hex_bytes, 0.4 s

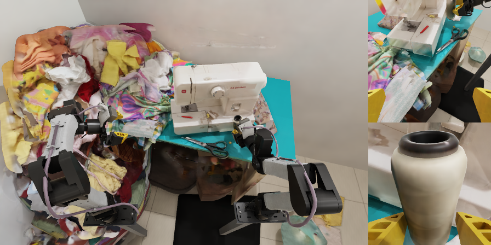R 287 792 499, -19 38 90, 90 -31 32, 49. L -239 670 432, 83 45 33, 38 -1 -93, 92. Camera 888, 1 83 56, 100 -2 0

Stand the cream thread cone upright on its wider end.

7BC7E58557B0943A7FEBE80080080080080080000E
